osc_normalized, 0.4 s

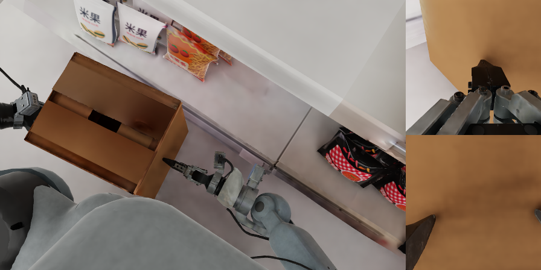R 194 187 89, -11 99 -1, 13 0 -99, 101. L 160 453 94, 58 -59 -56, -61 -77 17, 0. Camera 112 21 1080, 18 12 -98, 54 -84 0

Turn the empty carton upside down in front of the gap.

[-0.050, -0.008, 0.394, 0.017, -0.334, 0.079, -1.00, -0.027, 0.000, 0.396, 0.005, -0.012, -0.034, 1.00]
